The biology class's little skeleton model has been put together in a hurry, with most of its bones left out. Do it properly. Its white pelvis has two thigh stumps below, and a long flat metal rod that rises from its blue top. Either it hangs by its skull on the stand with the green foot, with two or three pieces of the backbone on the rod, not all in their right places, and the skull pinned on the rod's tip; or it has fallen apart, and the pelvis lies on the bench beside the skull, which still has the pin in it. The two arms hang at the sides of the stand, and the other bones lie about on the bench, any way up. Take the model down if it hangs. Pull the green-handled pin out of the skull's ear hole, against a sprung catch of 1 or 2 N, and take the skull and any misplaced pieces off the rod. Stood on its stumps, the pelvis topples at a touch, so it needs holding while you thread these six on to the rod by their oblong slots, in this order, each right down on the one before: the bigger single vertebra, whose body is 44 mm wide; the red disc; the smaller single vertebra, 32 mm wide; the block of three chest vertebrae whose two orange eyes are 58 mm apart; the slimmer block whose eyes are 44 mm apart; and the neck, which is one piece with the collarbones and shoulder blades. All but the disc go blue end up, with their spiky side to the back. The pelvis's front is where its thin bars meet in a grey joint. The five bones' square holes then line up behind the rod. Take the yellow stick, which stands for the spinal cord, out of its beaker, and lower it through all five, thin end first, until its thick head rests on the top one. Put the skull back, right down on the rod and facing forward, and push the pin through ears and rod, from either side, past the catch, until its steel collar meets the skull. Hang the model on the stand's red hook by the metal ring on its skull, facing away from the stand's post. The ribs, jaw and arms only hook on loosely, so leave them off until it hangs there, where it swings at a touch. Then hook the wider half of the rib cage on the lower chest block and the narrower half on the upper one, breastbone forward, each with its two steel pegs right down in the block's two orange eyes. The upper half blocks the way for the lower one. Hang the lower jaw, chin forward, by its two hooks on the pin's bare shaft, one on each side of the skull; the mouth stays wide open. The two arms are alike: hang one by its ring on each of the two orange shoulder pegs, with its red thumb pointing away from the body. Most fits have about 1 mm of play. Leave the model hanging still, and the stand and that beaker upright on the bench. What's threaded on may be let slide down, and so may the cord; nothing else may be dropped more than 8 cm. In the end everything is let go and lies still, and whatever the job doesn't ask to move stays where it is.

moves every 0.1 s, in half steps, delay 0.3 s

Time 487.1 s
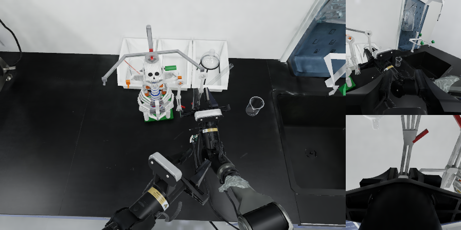C563 R525658359487474596401503488017 L519640294572519567570481431034

L466488534469490524500
R503498490 L455494551469478524500
R503498481 L448496556470472523500
R504494471 L441492560475464518500
